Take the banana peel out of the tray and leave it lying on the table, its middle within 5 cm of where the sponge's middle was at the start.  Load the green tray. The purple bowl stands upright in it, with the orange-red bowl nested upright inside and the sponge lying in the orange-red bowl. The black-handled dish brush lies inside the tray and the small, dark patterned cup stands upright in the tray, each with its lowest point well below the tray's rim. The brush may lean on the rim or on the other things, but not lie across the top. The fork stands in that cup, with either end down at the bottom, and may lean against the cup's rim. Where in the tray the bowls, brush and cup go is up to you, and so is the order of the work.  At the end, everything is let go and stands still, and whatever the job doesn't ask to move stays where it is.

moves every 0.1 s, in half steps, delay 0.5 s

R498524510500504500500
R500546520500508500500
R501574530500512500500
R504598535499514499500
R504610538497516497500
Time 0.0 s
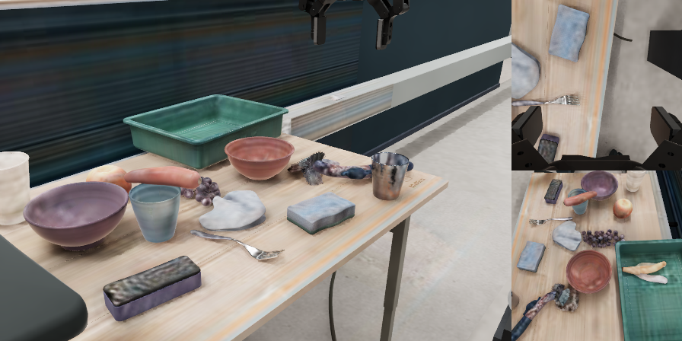C523 R533526413502600499580498439085e625441341

R505612540497516497500
R504610541499518496500
R504606541499518496500
R504606541499518496500
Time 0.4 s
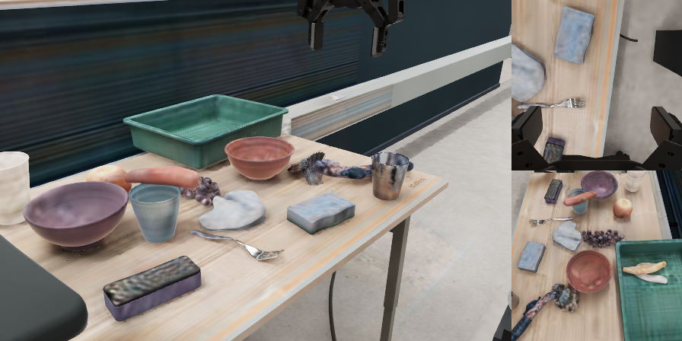C523 R532530416500600500578500438085e623440342

R505606540499516496500
R505606540499516496500
R507606538499516496500
R507608538500516497500
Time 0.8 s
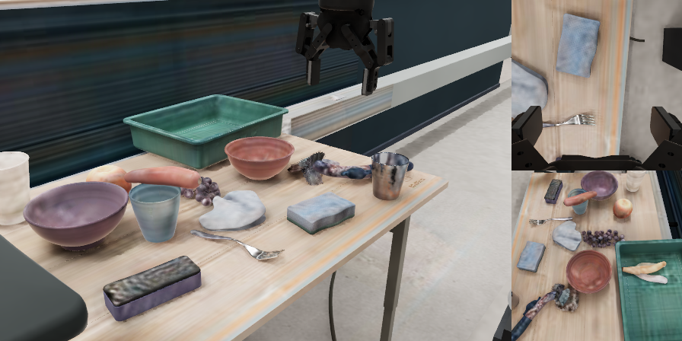C523 R531544421499600500574501432085e615437348

R507608538500516497500
R507604533499514496500
R507594527499512496500
R504582521499512496500
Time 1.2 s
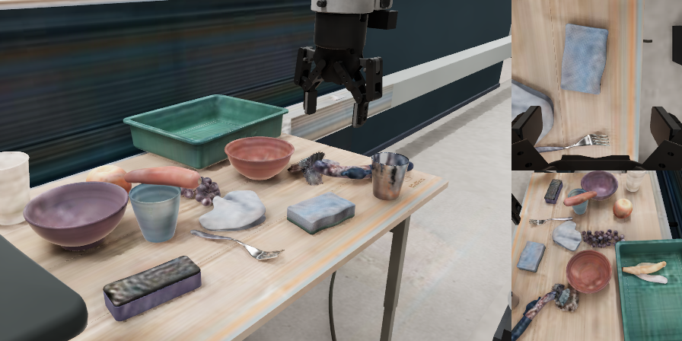C523 R531558427499600500569501427085e605434357

R501566518499510496500
R498554518500508497500
R497544517499506499500
R500538514499506499500
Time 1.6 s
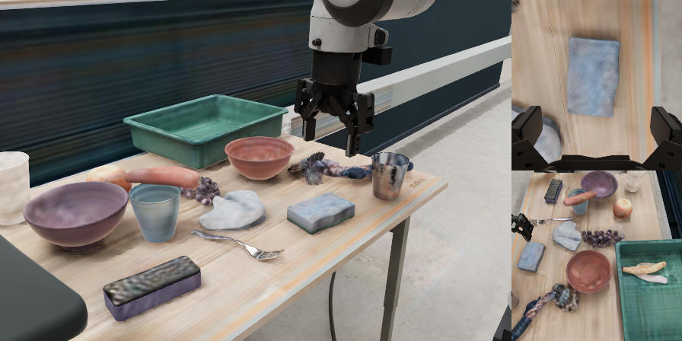C523 R531572432498600501564501423085e594433368

R500534511499506499500
R500532508
R500532506
R500532506
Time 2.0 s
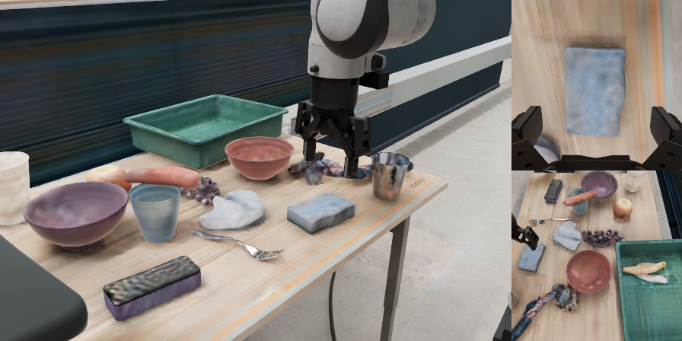C523 R532580434499600501562501421085e586435375

R500528506
R500522506
R500518506
R499514504
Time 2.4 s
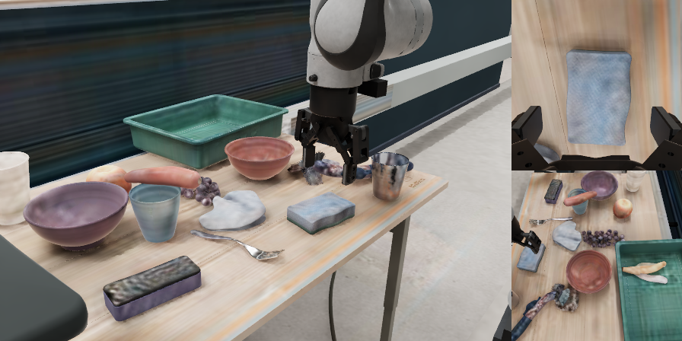C523 R532584435499600501561501421085e583436378

R499512504
R499512504
R499512504
R500510503
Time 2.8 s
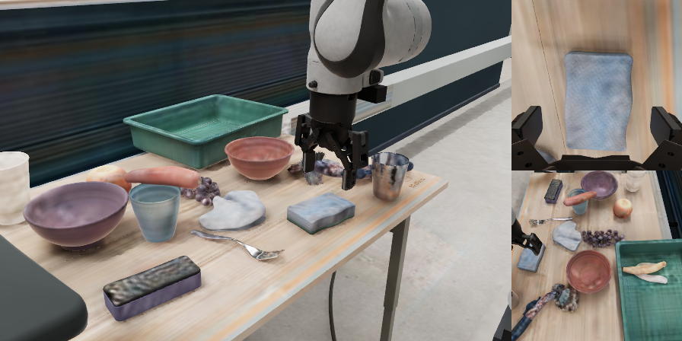C523 R532586435500600501561501421085e581436380

R500506503
hold
hold
hold
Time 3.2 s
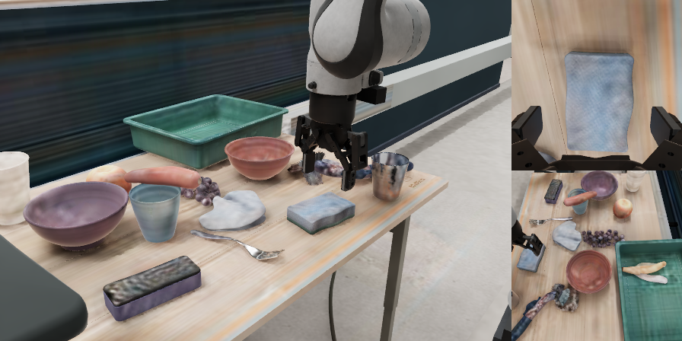C523 R532587435500600501560501420085e581437380

hold
hold
hold
hold
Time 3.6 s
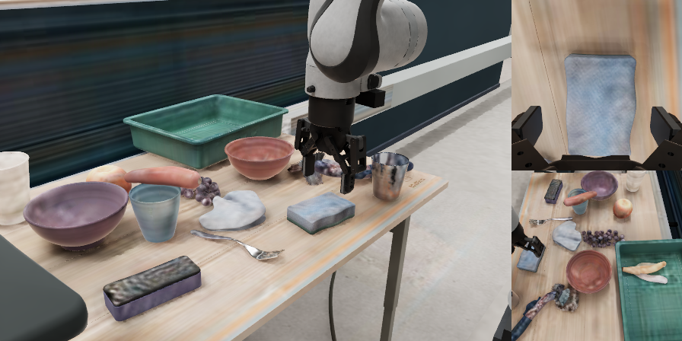C523 R532588436500600500559500420085e579437382

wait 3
R487516490
R476534481
R479554481
R485572481
R493580484
R499580487
R497558491
R494538494
R490520498
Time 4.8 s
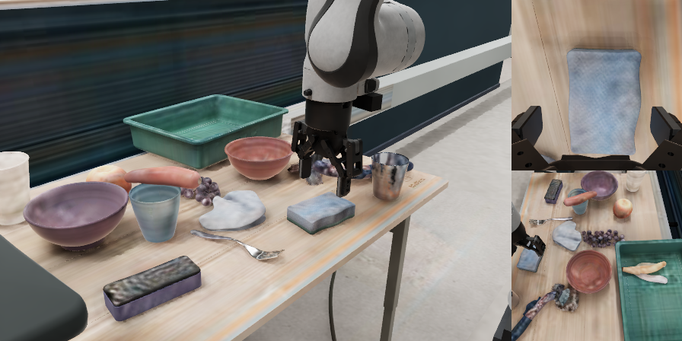C523 R530590435499600501559501419085e577438384

R489510500
R487506498
R489506497
R492508497
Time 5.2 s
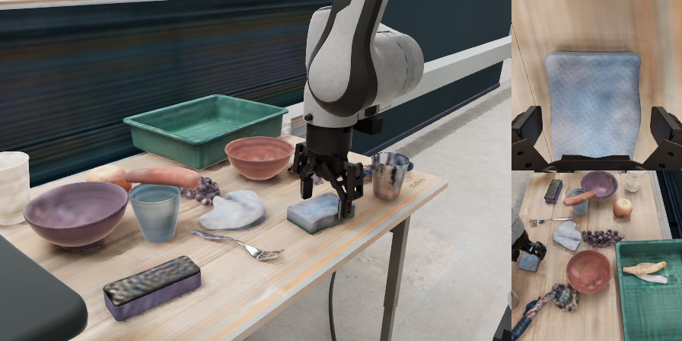C523 R531599433500600500558500419085e571442389

R496508499
R499508499499498499460
R500506500500498500460
R500502500500498500460
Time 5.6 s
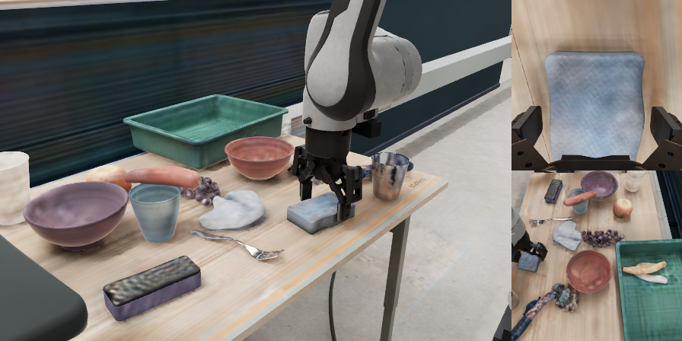C523 R531600434500600501558501419085e570443390

R500500500500498500460
R501500499500498500460
R501500499500498500460
R501500499500498500460
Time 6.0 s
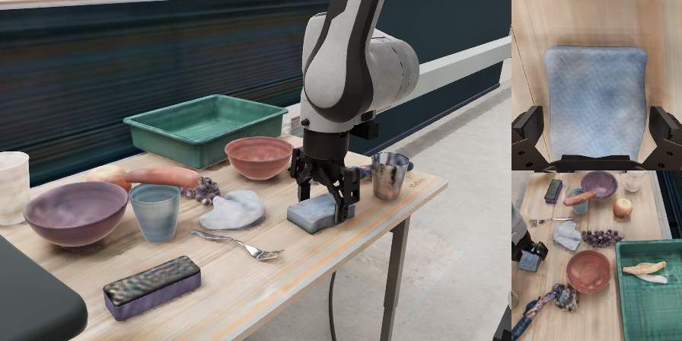C523 R530601433500600500559500419075e569443391

hold
hold
hold
hold
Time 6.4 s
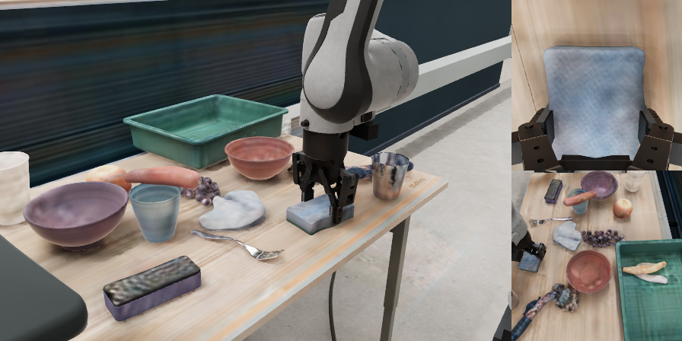C523 R530601433500600500559500419058e569443391

R501470499
R501440499
R500404500
R501370501500502500490
R494364520500518500490
R490370535503532500490
R484406552503546500490
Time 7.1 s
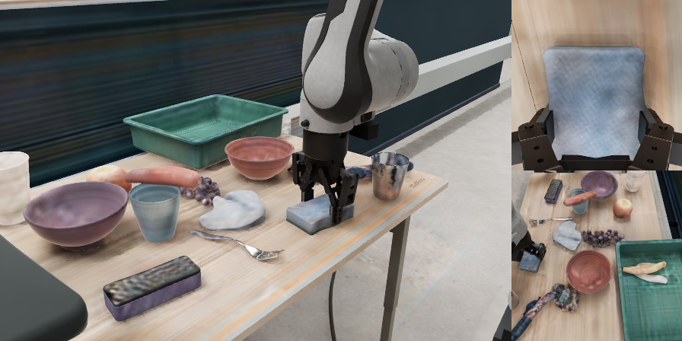C523 R530601433500600500560500420058e570443390

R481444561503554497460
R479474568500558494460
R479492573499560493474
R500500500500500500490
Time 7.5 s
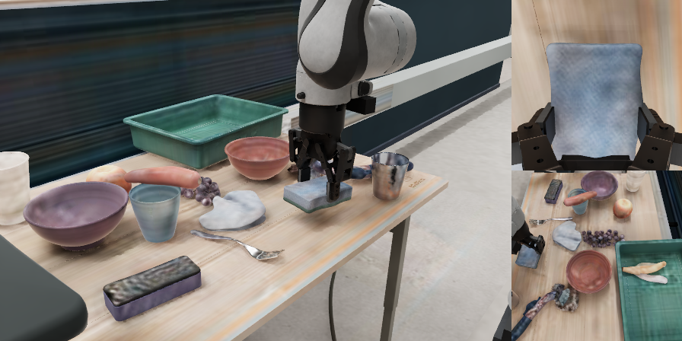C523 R527588435499600499558499418055e577438383

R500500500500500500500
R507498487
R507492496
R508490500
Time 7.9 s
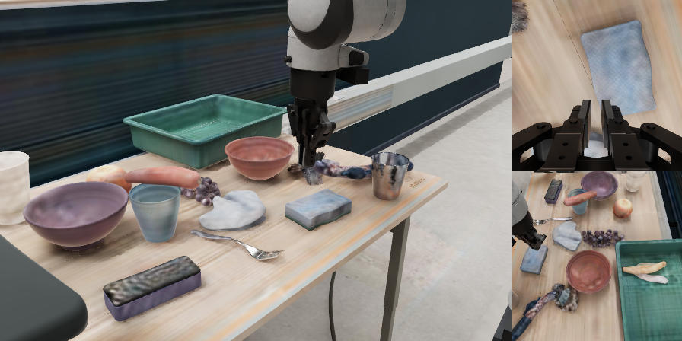C523 R523578443497600500535501406006e581436380

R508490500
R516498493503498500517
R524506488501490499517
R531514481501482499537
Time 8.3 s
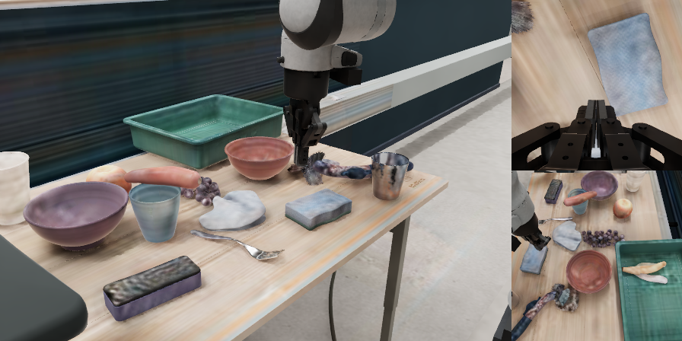C523 R521579444498600499534500406001e579437382

R539520476501476499524
R539520476503474497540
R537518478503476497529
R534514483503478497521
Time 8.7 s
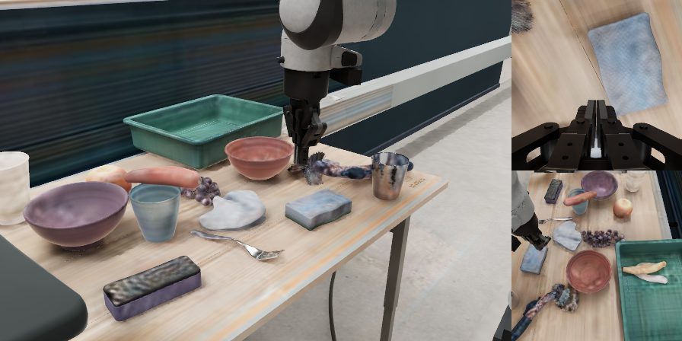C523 R521579444498600500534500406009e579437382

R530510488503482497532
R527508490503484497520
R526508492503484497519
R526508492503484497506
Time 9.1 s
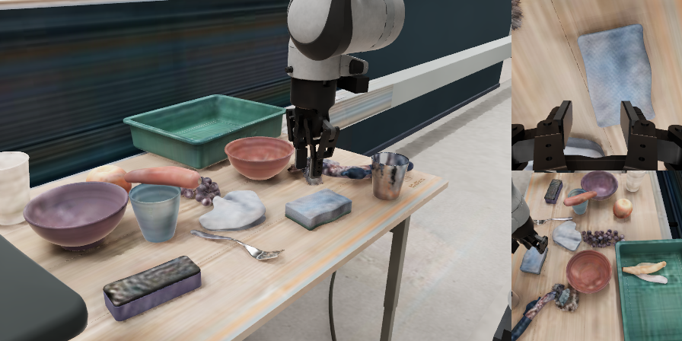C523 R524583440498600499544500410044e579437382

R526506495504486499500
R524506496504488499500
R523504497503490497500
R520502500503492497500
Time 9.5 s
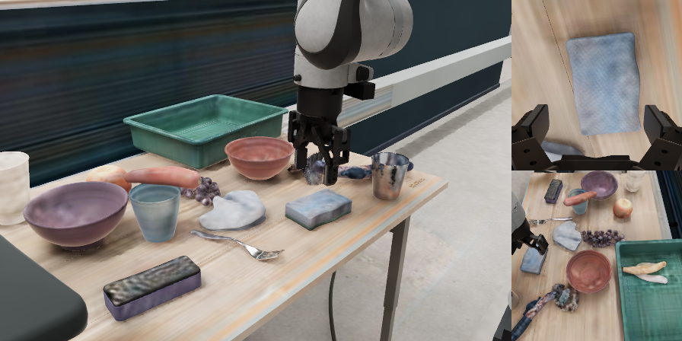C523 R527585438499600499551500414077e579437382

R517500503503494497500
R515500504503494497500
R515500504
R515498504
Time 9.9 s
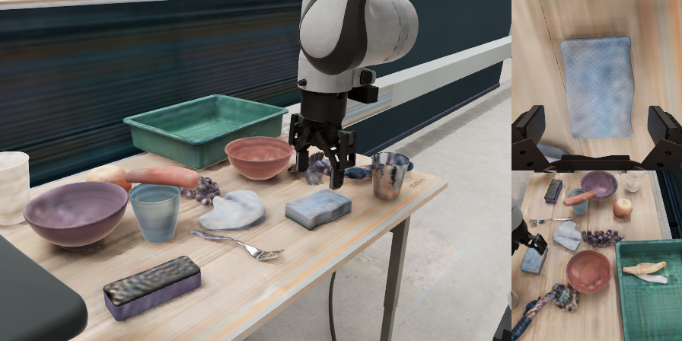C523 R528586437499600499556500417081e579437382

R514498503
R510498502
R506496500
R500496497
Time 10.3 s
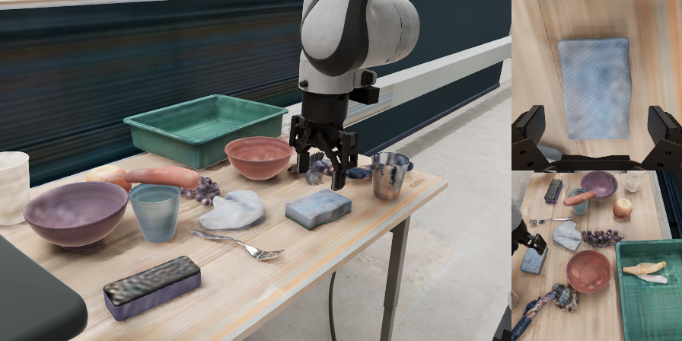C523 R529587436499600499557500418081e579437382

R499496496
R499496496
R500496497
R501494499
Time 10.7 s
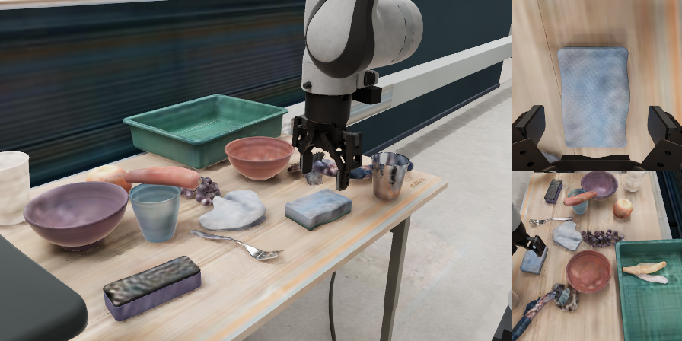C523 R531587437500600500559500419081e579437382

R500494500
R500496500
hold
hold
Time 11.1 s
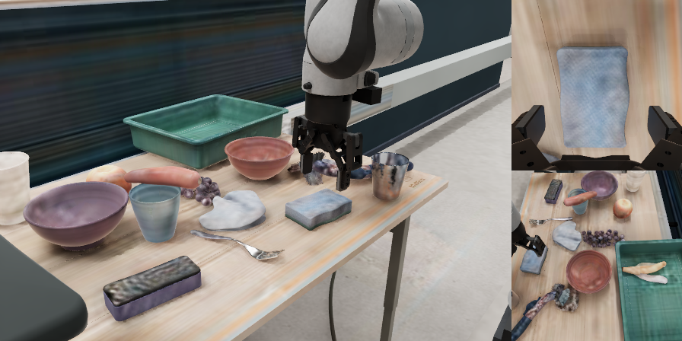C523 R531587437500600500559500419081e579437382

hold
hold
hold
R496530501
R493560504
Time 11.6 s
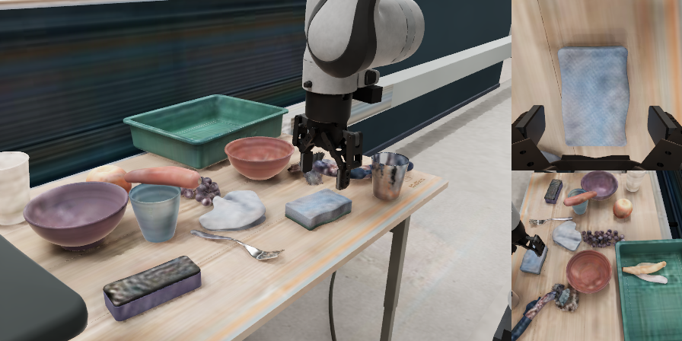C523 R531586437500600501559501419081e580437382

R491566506
R491576506
R494578506
R493568507
R493558510
R490542513
R487530515
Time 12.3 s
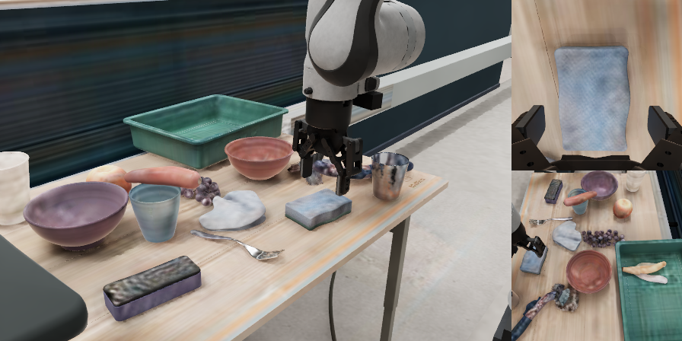C523 R531590436499600501559501419081e578438384

R486522517
R486518514
R487518513
R491516508
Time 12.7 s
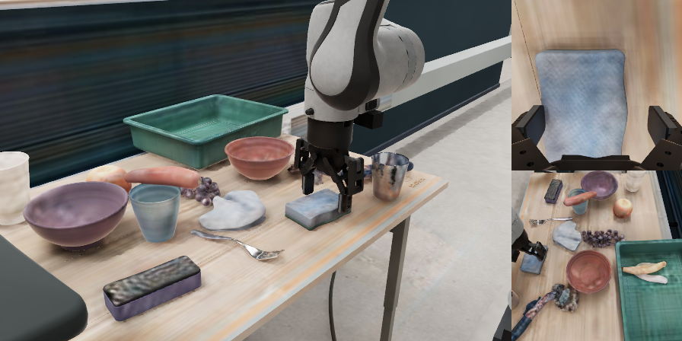C523 R532597435500600501559501419081e573441388

R497512506
R501506501
R503500500500498500460
R501494499501498501460
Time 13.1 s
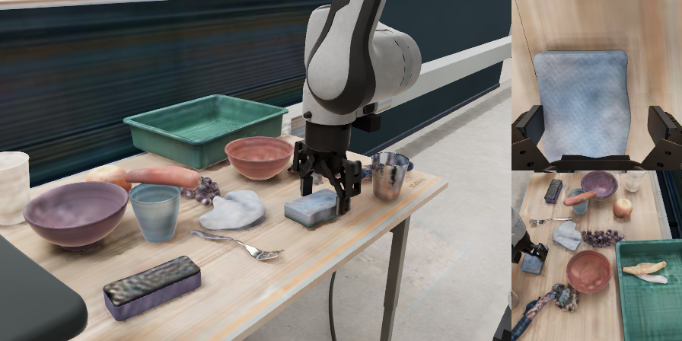C523 R531599436500600501558501419081e571442390

R501492499501500501460
R503492497500500500460
R503492497500500500460
R503492497500500500460
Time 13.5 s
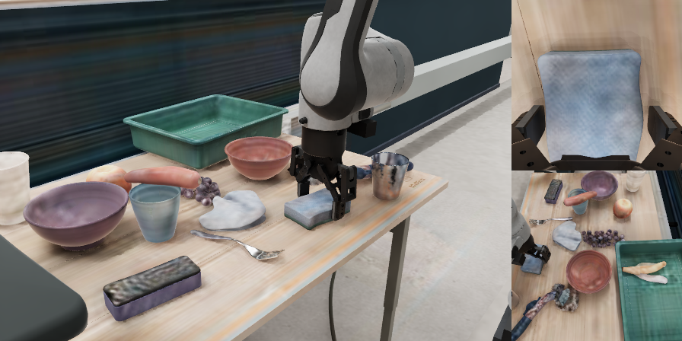C523 R530601437500600500558500419079e568444392

R503492497500500500460
R503492497
R503492497
R504494496
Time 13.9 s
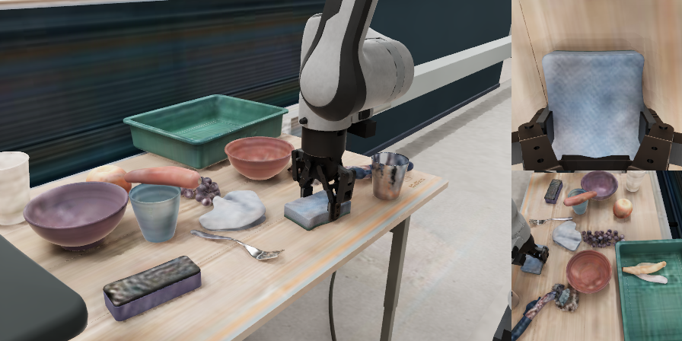C523 R530601437500600500558500419058e568444393

R506496494
R506468494
R506438494
R503404497
R501380501
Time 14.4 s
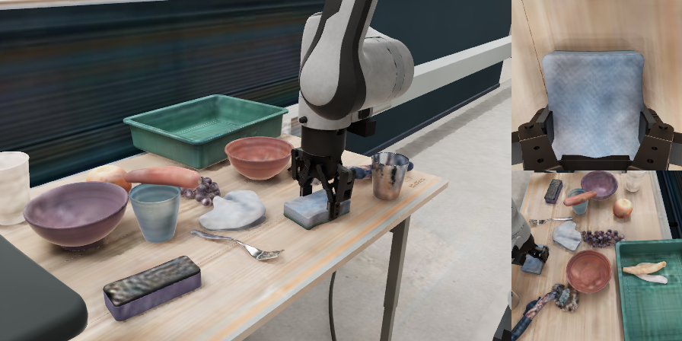C523 R529601438500600501558501419058e569444392

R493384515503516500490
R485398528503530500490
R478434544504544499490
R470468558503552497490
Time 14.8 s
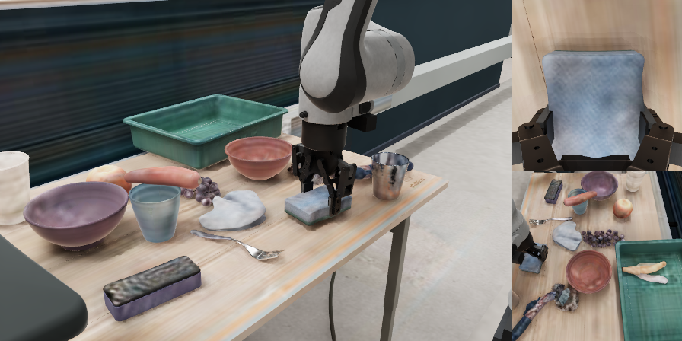C523 R530597437500600500558500419058e572442389

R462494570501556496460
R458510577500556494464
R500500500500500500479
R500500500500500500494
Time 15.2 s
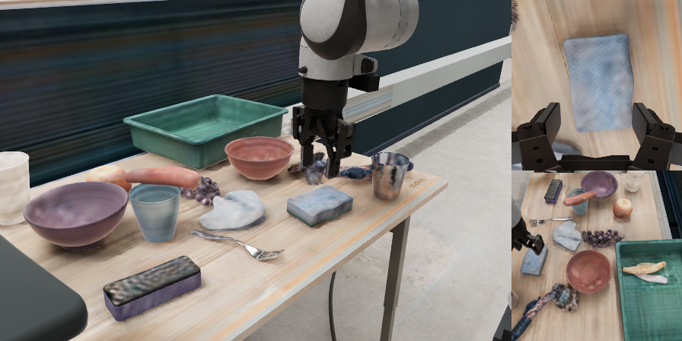C523 R528580440498600499551500414052e582436379

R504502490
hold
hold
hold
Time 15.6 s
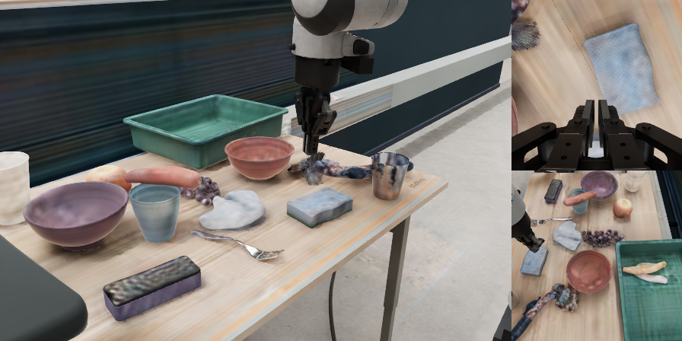C523 R525574446497600501529502404003e584436378

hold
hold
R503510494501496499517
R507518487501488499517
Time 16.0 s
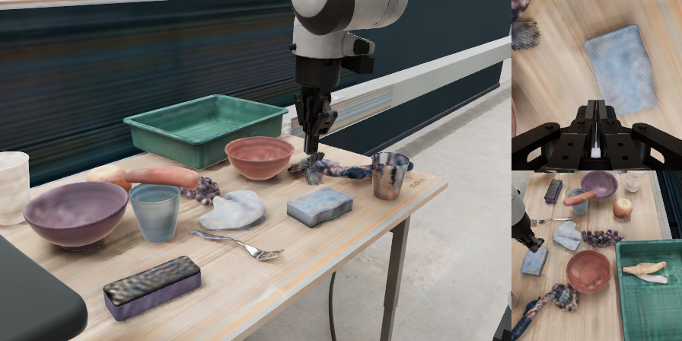C523 R525574446497600500531501405001e584436378

R510528482500478497537
R512534480503468497525
R512540480503464497540
R513544482503464497529
R512554483501464496539
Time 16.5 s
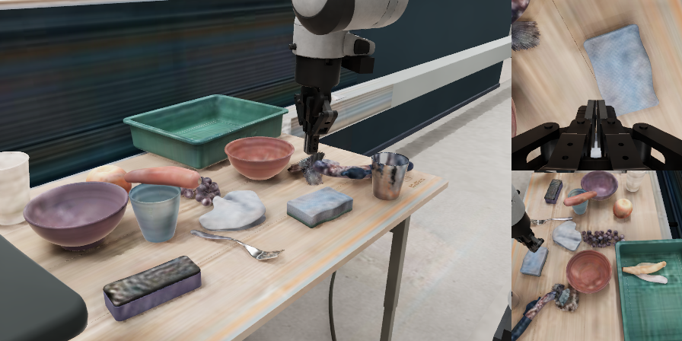C523 R526575445497600500531501405008e584435378

R510560487503466494526
R504556493503472494518
R500556500503478497510
R497552506503484497505
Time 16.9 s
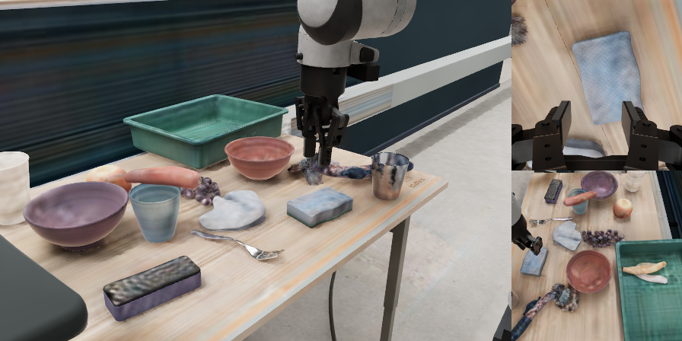C523 R528578441497600499542501409047e584436378

R496548507503486497500
R496542507503488497500
R496540507501490499500
R494536508501490499500
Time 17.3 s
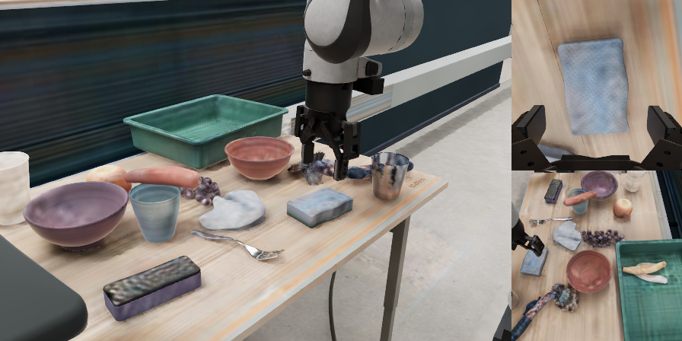C523 R530584438499600499553500415080e582436380

R494536508501490499500
R493536507501490499500
R493530507501492499500
R491526508501492499500
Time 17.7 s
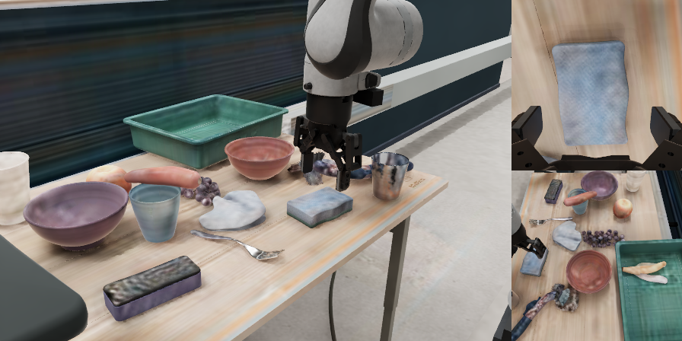C523 R531588438499600500555500417085e579438383

R493520510501492499500
R491518511501492499500
R491516511501492499500
R491516511501492499500
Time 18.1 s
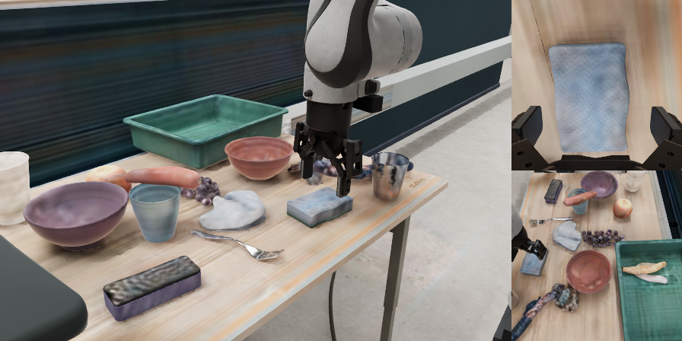C523 R531591438499600500556500417085e577439385

R493516510501494499500
R491512508
R493508507
R494504506
